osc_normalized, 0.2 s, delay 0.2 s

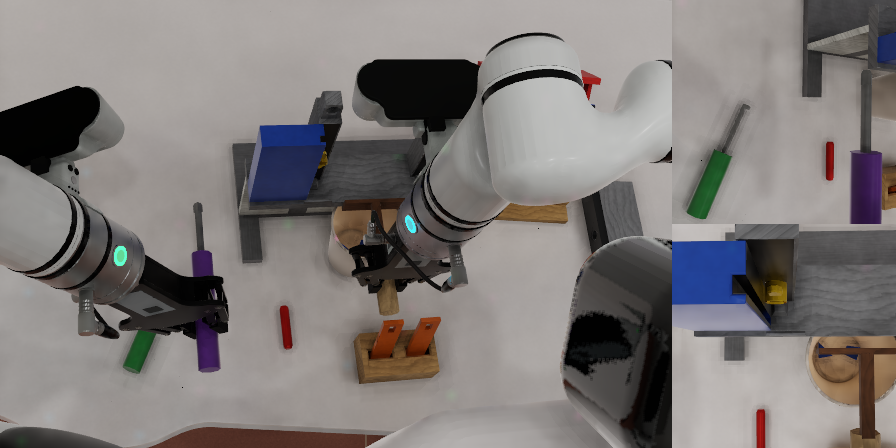R 254 -1 124, 4 0 -100, 4 -100 0, 16. L 214 163 137, -1 -50 -87, 4 -87 50, 17. Camera -2 201 860, 38 -20 -90, -8 -98 18

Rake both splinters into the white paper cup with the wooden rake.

[0.000, -0.002, 0.006, 0.000, 0.000, 0.000, 1.00, 0.000, 0.000, 0.000, 0.000, 0.000, 0.000, 1.00]
